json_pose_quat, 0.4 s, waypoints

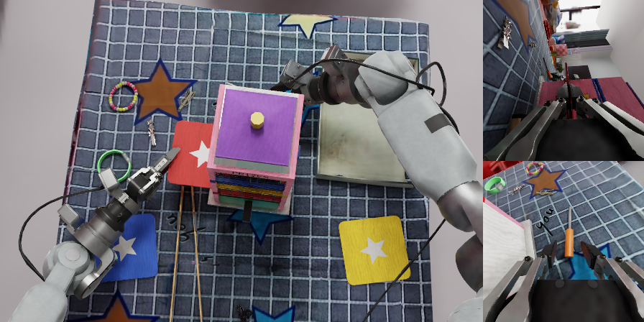R 594 -38 24, 15 63 -76, 92 -37 -13, 48. L 443 145 98, 77 -64 -1, 0 -1 100, 4. Camera 137 3 1155, 27 1 -96, 4 -100 0
{"right": {"position": [0.594, -0.038, 0.024], "rotation": [0.240, -0.791, -0.505, -0.248], "gripper": 0.048}, "left": {"position": [0.443, 0.145, 0.098], "rotation": [0.637, 0.642, 0.300, 0.302], "gripper": 0.004}}

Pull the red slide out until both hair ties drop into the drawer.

{"right": {"position": [0.578, -0.066, 0.066], "rotation": [0.274, -0.792, -0.479, -0.262], "gripper": 0.051}, "left": {"position": [0.438, 0.107, 0.098], "rotation": [0.639, 0.643, 0.299, 0.298], "gripper": 0.000}}
